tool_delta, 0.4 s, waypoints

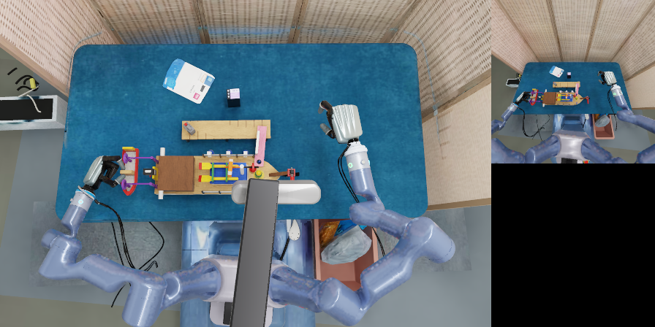R 229 1092 321, -63 74 22, -18 -42 89, 30, tips -33 83 131, -32 135 132, -28 83 92, -42 84 79, -72 98 93. L -422 1288 192, 93 37 2, -4 5 100, 12, tips 16 85 121, 12 121 122, 15 85 84, 29 85 71, 58 99 87. Camera 1422, 0 99 17, 100 0 0

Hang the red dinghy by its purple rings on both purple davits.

R500500500500500500504t500500500i500500500l500500500 L500501510500500500488i500500500
